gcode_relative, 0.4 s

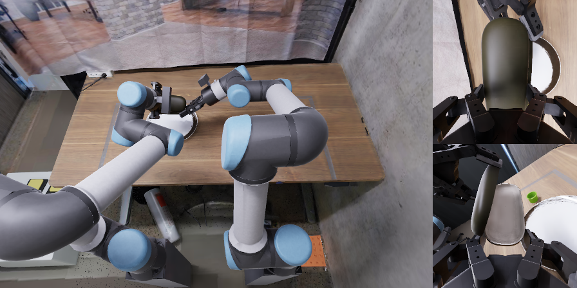R 536 103 206, -20 85 -49, 83 -11 -54, 60. L 545 194 257, 58 -8 -81, -81 11 -58, 64. Camera -134 -32 1042, 52 1 -86, -3 -100 -2

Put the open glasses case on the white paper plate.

T1 G91 G1 X-3.0 Y0.2 Z-2.3 A0.6 B5.6 C-0.4 S19.9
T2 G91 G1 X-3.1 Y0.8 Z1.8 A-0.8 B-6.2 C0.2 S24.4
